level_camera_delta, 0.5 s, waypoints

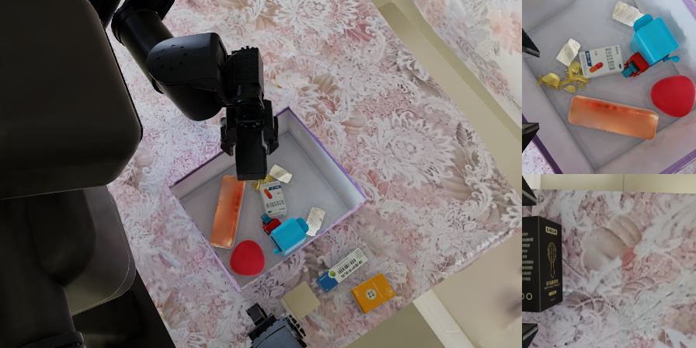R 31 930 2, 8 99 9, -60 -2 80, 102. L -21 804 340, -2 100 -8, -100 -2 -3, 63. Camera 955, 0 94 34, 100 0 0

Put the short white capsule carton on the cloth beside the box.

R497441496500500500501 L546575438509486500499
